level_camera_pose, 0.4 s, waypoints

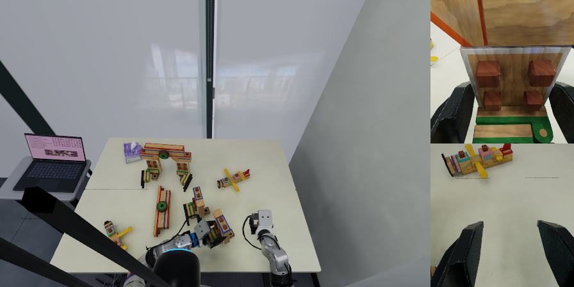R 200 850 370, -3 51 86, 100 1 3, 49. L 40 850 317, 89 21 41, 43 -5 -90, 64. Camera 1000, 2 73 68, 100 -2 0
R550712342497551586600501503049 L510712329589521541543495410064

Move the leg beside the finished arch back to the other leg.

L512717330587525543544500410023
